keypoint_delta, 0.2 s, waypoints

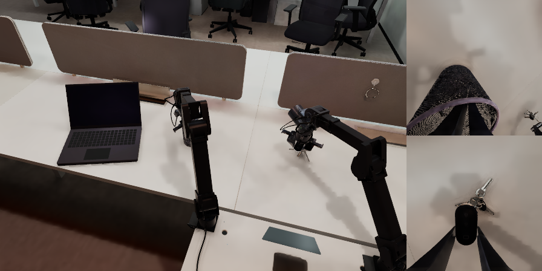R 418 865 856, 10 95 28, 85 6 -52, 35. L -43 876 980, 23 96 18, 83 -29 47, 1. Camera 939, 0 68 73, 100 0 0

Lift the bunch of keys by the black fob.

R502488495531503481471498518 L500500500496501498504498503
